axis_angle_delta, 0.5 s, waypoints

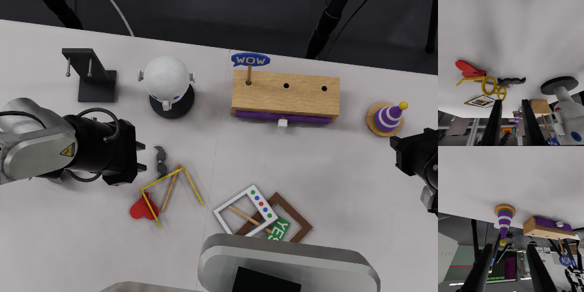R 388 -315 144, 56 21 -80, -36 93 0, 53. L 299 191 81, 11 -45 -89, 97 23 0, 30. Camera 129 11 934, 24 3 -97, 13 -99 0

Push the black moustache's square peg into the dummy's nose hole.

right position: 0.0 0.0 0.0; rotation: -0.53 -0.24 -0.81 0.1; gripper: 5.4
left position: 0.9 -2.9 -5.3; rotation: -0.79 -0.37 0.48 0.7; gripper: 2.9
